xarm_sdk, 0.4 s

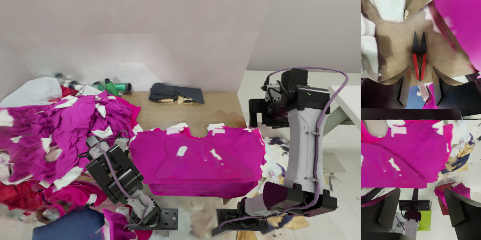R 276 -241 315, 50 -1 -87, 0 -100 0, 87. L 227 385 23, 35 -11 -93, -28 -96 1, 40. Camera -108 70 822, 63 1 -78, 1 -100 -1
right.set_servo_cartesian([275.6, -241.2, 314.6, 179.7, -30.0, -0.1])
right.set_gripper_position(850)
left.set_servo_cartesian([227.0, 385.2, 23.2, 179.4, -21.5, -15.7])
left.set_gripper_position(390)

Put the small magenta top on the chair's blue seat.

right.set_servo_cartesian([275.6, -241.2, 314.7, 179.7, -30.0, -0.1])
left.set_servo_cartesian([221.8, 363.5, 121.1, 182.6, -16.5, -33.6])
left.set_gripper_position(453)
